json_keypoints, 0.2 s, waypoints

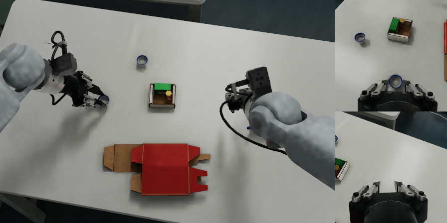R 624 -183 99, 54 19 -82, 34 -94 0, 32. L 613 161 28, 13 -48 -87, -96 -26 0, 30. Camera 104 -50 1204, 38 3 -92, 7 -100 0
{"right": {"points": [560.0, -205.4, 197.8, 615.5, -158.6, 98.9, 633.0, -207.0, 99.2]}, "left": {"points": [597.7, 218.2, 132.2, 588.8, 154.2, 28.1, 637.2, 167.4, 27.9]}}

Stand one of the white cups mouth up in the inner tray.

{"right": {"points": [560.4, -205.2, 197.0, 615.9, -157.8, 98.2, 633.8, -207.5, 98.5]}, "left": {"points": [597.7, 201.1, 158.5, 599.9, 138.3, 54.4, 637.0, 151.6, 54.6]}}
